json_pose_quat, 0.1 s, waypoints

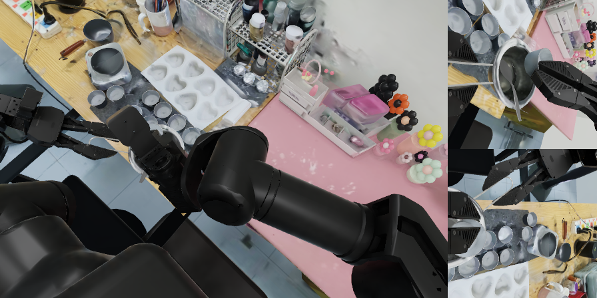R 210 299 196, 5 70 -71, 100 -7 0, 11. L 152 378 131, 49 -66 -58, -81 -59 -1, 30. Camera 165 9 778, 25 23 -94, 68 -73 0
{"right": {"position": [0.210, 0.299, 0.196], "rotation": [0.259, -0.676, -0.630, -0.280], "gripper": 0.011}, "left": {"position": [0.152, 0.378, 0.131], "rotation": [0.204, 0.789, -0.406, 0.413], "gripper": 0.030}}

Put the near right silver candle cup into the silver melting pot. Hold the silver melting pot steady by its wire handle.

{"right": {"position": [0.209, 0.299, 0.196], "rotation": [0.262, -0.676, -0.627, -0.284], "gripper": 0.000}, "left": {"position": [0.151, 0.377, 0.132], "rotation": [0.208, 0.790, -0.403, 0.414], "gripper": 0.000}}
